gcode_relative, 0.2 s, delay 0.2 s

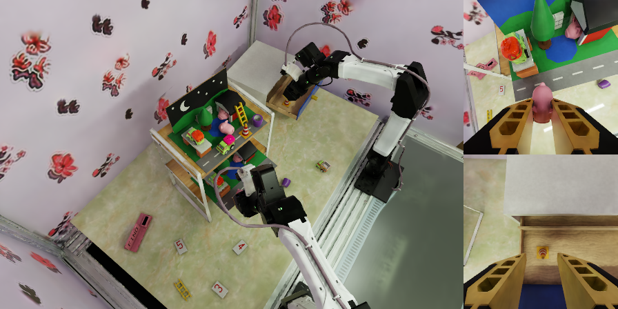R 418 -339 156, 52 3 -85, 7 -100 0, 43. L 296 149 211, 58 -15 -80, -42 -89 -14, 21. Camera 119 448 1024, 31 -42 -86, -81 -59 0

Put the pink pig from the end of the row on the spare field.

T2 G91 G1 X-3.4 Y-30.9 Z-9.6 A-5.5 B-5.0 C7.9 S15.2
